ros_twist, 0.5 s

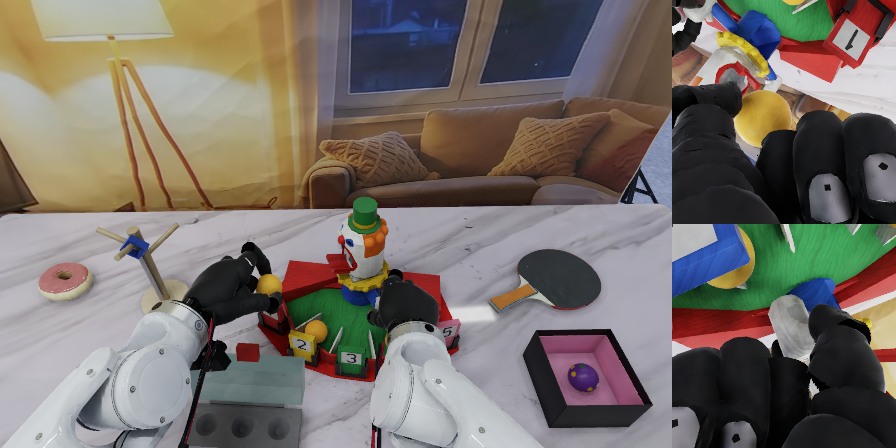R 508 -82 93, 46 44 -77, -71 71 -1, 27, tips -56 -110 191, -44 -147 200, -50 -116 104, -25 -109 113, -14 -106 107. L 483 98 180, 37 -79 -49, 90 43 -2, 34, tips -24 114 210, -10 148 210, -23 116 122, -2 109 119, 11 106 111. Camera 82 -8 695, 72 1 -69, 0 -100 -1

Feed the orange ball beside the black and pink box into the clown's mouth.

right_twist: {linear: {x: 0.000, y: 0.000, z: 0.000}, angular: {x: 0.00, y: 0.00, z: 0.00}}
right_gripper: {position: 0.026}
right_thumb: {thumb_x: 0.000, thumb_y: 0.000, thumb_z: 0.000}
right_index: {index_x: 0.000, index_y: 0.000, index_z: 0.000}
right_middle: {middle_x: 0.000, middle_y: 0.000, middle_z: 0.000}
right_ring: {ring_x: 0.000, ring_y: 0.000, ring_z: 0.000}
right_little: {little_x: 0.000, little_y: 0.000, little_z: 0.000}
left_twist: {linear: {x: 0.129, y: -0.129, z: -0.029}, angular: {x: 0.05, y: 0.00, z: -0.10}}
left_gripper: {position: 0.026}
left_thumb: {thumb_x: 0.000, thumb_y: 0.000, thumb_z: 0.000}
left_index: {index_x: 0.000, index_y: 0.000, index_z: 0.000}
left_middle: {middle_x: 0.000, middle_y: 0.000, middle_z: 0.000}
left_ring: {ring_x: 0.000, ring_y: 0.000, ring_z: 0.000}
left_little: {little_x: 0.000, little_y: 0.000, little_z: 0.000}
